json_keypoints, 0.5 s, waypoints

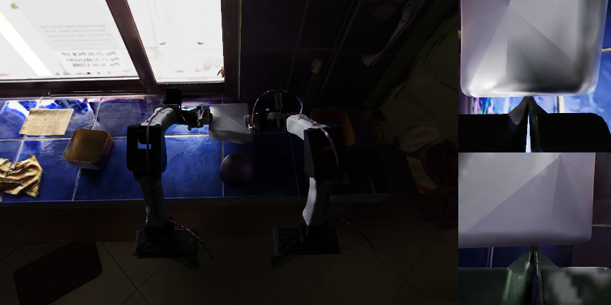R 469 -78 88, 34 78 -53, 77 10 64, 0. L 473 112 81, 24 -81 -54, -89 4 -45, 0. Camera -175 18 983, 48 0 -88, -2 -100 -1
{"right": {"points": [428.6, -171.5, 151.7, 461.7, -79.4, 81.5, 477.0, -77.4, 94.2]}, "left": {"points": [444.9, 209.0, 145.6, 464.3, 112.3, 76.6, 482.2, 111.5, 85.6]}}

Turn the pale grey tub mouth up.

{"right": {"points": [414.7, -177.2, 197.0, 432.1, -69.2, 146.8, 449.6, -69.3, 156.4]}, "left": {"points": [426.6, 216.3, 192.2, 440.7, 106.5, 144.9, 459.9, 108.5, 150.2]}}
